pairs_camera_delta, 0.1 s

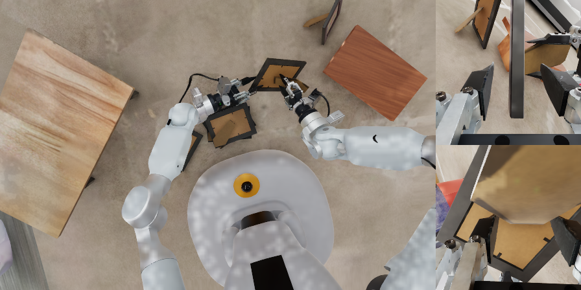R 231 -234 952, -39 -78 49, 14 48 87, 50. L 143 -227 943, 90 -43 9, 42 76 -50, 46. Camera 1162, -1 21 -98

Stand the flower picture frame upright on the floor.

R: rotation rx=+0.0 ry=+0.1 rz=+0.0 grip=-40 | L: position x=+0 y=+0 z=+1 rotation rx=-0.2 ry=-0.4 rz=-0.6 grip=-43
